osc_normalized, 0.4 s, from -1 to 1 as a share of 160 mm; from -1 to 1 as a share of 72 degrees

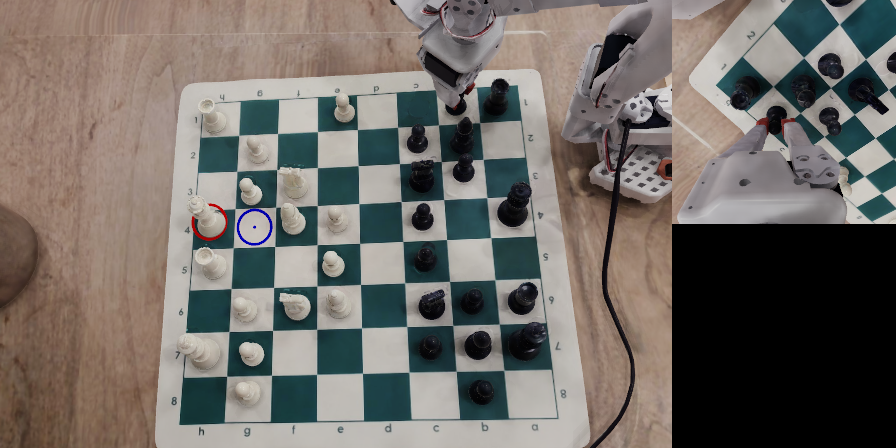R 137 -53 37, 0 -3 -100, 71 71 -2, 11. Camera 201 262 558, 8 -35 -93, -100 3 -10

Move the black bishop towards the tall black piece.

[-0.012, -0.025, -0.004, -0.001, -0.001, -0.002, 0.57]
